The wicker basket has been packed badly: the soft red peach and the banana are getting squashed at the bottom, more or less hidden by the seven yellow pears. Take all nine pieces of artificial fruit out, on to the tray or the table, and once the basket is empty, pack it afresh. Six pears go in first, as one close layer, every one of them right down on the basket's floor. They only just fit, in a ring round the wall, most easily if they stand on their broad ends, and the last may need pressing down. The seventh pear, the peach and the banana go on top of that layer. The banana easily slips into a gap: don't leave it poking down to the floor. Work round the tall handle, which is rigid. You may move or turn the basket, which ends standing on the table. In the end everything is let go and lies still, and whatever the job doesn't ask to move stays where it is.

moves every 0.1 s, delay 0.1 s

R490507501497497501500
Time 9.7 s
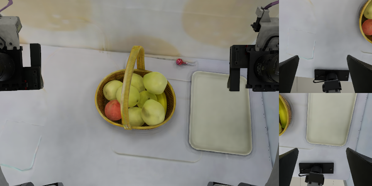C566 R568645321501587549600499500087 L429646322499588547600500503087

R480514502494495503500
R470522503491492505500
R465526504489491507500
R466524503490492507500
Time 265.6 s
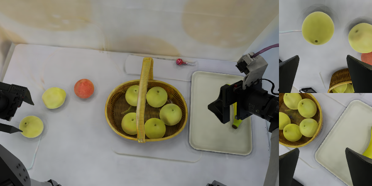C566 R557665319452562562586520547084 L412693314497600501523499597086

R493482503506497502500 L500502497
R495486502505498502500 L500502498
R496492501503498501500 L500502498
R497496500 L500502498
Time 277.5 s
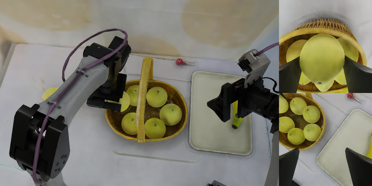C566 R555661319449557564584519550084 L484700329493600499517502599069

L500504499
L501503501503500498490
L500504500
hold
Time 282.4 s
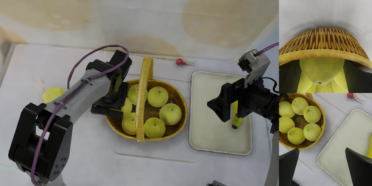C566 R555661319449557564584519550084 L486711329497600505517495598069

L495526494494499503490
L495526494494499504490
L495526494494499504490
L500500500500500500490
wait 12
L500501500500500500514
L500501500500500500510
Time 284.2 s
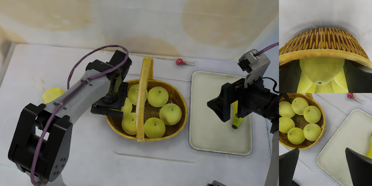C566 R555661319449557564584519550084 L486711329497600506517495598071

L500501500500500500506
L498502498
L498502498
L498502498
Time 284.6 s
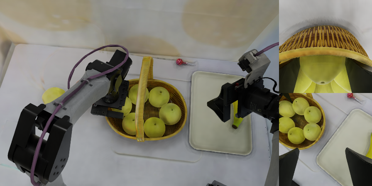C566 R555661319449557564584519550084 L487711330498600507518494598078

L498492497498501501500
L498482497498502501500
L496470499499508501500
L496460504501514499500
L493458509503521498500
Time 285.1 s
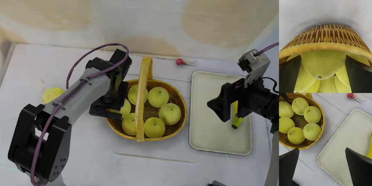C566 R555661319449557564584519550084 L485705327496600502524499597078

L489459509503525497500
L487464507503529497500
L487467506502531497500
L487471505501532497500
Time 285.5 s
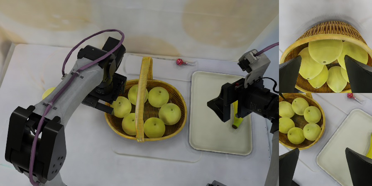C566 R555661319449557564584519550084 L480697329497600502547500588078

L486474505501532497500
L484479505500532497500
L483482504499532497500
L482485505499532498500
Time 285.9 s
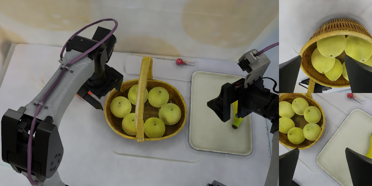C566 R555661319449557564584519550084 L475692330498600503568499574078

L482489505498533498500
L481492505497533499504
L479494506497532499500
L478494506498532498500
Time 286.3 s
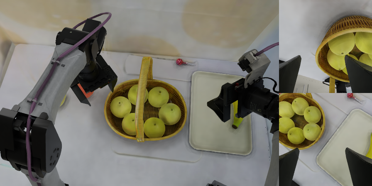C566 R555661319449557564584519550084 L468689331499600501586501551081

L477495506498532498500
L476495507498533498500
L475496507498533499500
L474497508498533499506
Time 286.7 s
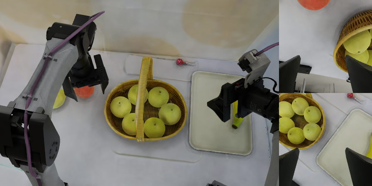C566 R555661319449557564584519550084 L460689332499600499597502524081

L474497508498532499506
L473498509498532499500
L472498509497532499500
L472498509497532499500
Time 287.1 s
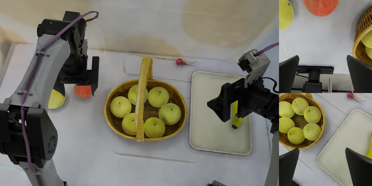C566 R555661319449557564584519550084 L450689334498600497600501492087

L472499509498533499500
L471499510498533499500
L470499510498533500500
L470500510498532500500
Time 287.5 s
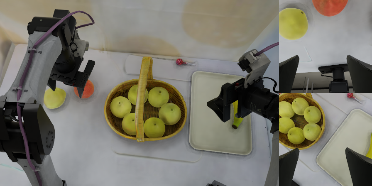C566 R555661319449557564584519550084 L442689335498600495593500463087

L470500510498532500500
L470500510498532500500
L471500511499531500500
L474501510499528500500
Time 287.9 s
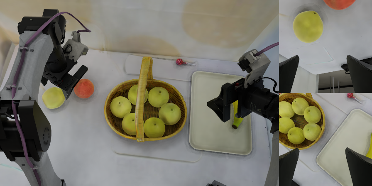C566 R555661319449557564584519550084 L433689337496600495579500439087

L477503508498525500500
L483507507498519500500
L488511506498515500500
L492512503498510500500
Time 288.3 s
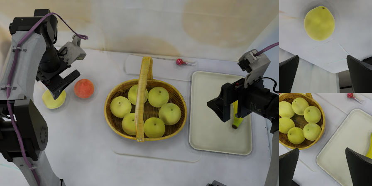C566 R555661319449557564584519550084 L428690339495600496568501427087

L494513500497506499500
L496513499497504499500
L497513500498502499500
L498514499
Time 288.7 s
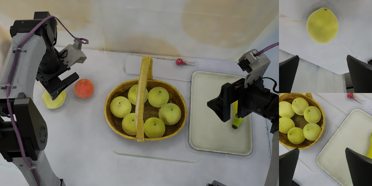C566 R555661319449557564584519550084 L427693339495600496565500424087

L498513499
L498509498
L498506499
L498504500
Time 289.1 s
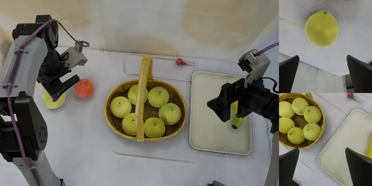C566 R555661319449557564584519550084 L427695338495600495565500424087

L498504500
L497504500
L498504500
L498504500
L498503500
L498504500
L498503500
L498503500
L498504500
L498504500
L498504500
L498503500
L498504500
L499503500
L499503500
L499503500
L499503500
L499503500
L499503500
L499503500
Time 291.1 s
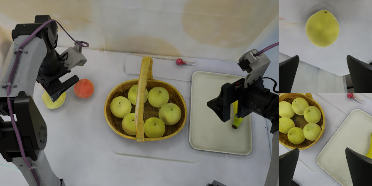C566 R555661319449557564584519550084 L427696338495600495564499424087

L499502500
hold
hold
hold
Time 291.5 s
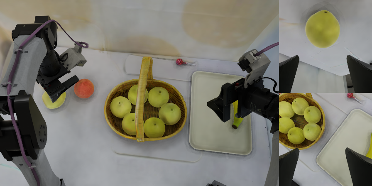C566 R555661319449557564584519550084 L426696338495600494564499423087

L501509501
L501518502
L501527501
L501530498
L501523498
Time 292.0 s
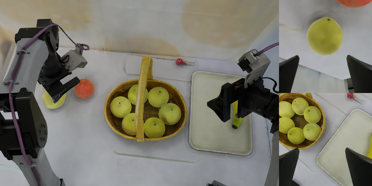C566 R555661319449557564584519550084 L426703340495600495564500423087

L501518497
L500516498
L500515498
L500514497
